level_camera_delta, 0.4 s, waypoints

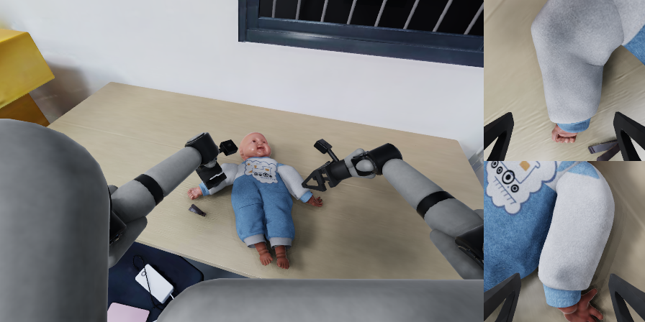R 228 606 502, -65 73 22, 63 36 69, 78. L -107 597 524, 4 94 33, 57 25 -78, 89. Base. Camera 691, 0 71 70, 100 0 0

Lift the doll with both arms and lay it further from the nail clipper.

R506505501499505500501 L509507504499500502500 B500500500
